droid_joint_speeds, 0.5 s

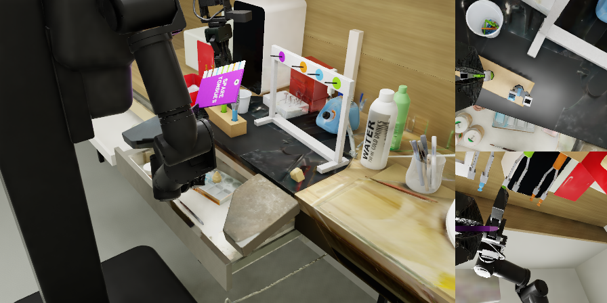R joints -8 -26 85 -74 72 65 -73, 262 -10 150, 54 62 57, -79 13 60, 7. L joints -105 32 -102 -102 96 71 -1, 424 71 196, 6 -18 -98, -93 -36 0, 4. Camera -380 -1075 737, 49 70 -52, 81 -58 -1

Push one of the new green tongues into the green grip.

[0.00, 0.00, 0.00, 0.00, 0.00, 0.00, 0.00, 1.00, -0.06, -0.01, -0.07, 0.00, 0.02, -0.05, -0.02, 1.00]
